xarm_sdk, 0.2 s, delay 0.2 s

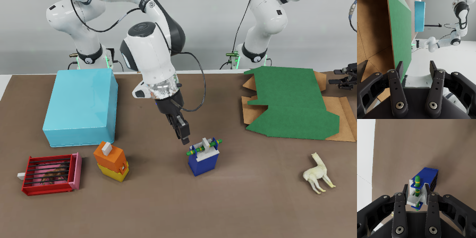R 623 13 201, 33 29 -90, -84 -35 -42, 35. L 304 646 130, -10 -99 -12, 1 -12 99, 55. Camera 1052 -30 889, -59 4 -81, 4 100 2
right.set_servo_cartesian([622.6, 12.6, 201.5, -154.9, 7.2, -64.1])
right.set_gripper_position(340)
left.set_servo_cartesian([304.2, 645.6, 130.2, 96.8, 1.3, -5.9])
left.set_gripper_position(531)

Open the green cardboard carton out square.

right.set_servo_cartesian([622.7, 12.7, 201.7, -154.9, 7.2, -64.1])
right.set_gripper_position(334)
left.set_servo_cartesian([312.0, 637.5, 89.3, 95.8, -0.1, -5.9])
left.set_gripper_position(328)
